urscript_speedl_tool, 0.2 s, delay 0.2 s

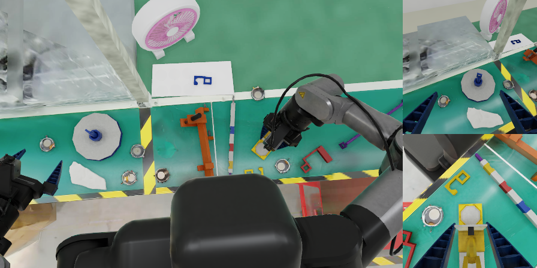R 219 1079 158, -29 89 -35, -77 0 64, 50. L -424 896 85, 24 56 79, 96 0 -29, 101. Camera 1147, 0 99 17, 100 0 0

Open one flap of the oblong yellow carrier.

speedl(in_tool([-0.002, 0.003, -0.001, 0.02, 0.04, 0.00]), a=5) # right
rq_move(223) # right
speedl(in_tool([0.000, 0.000, 0.000, 0.00, 0.00, 0.00]), a=5) # left
rq_move(0) # left
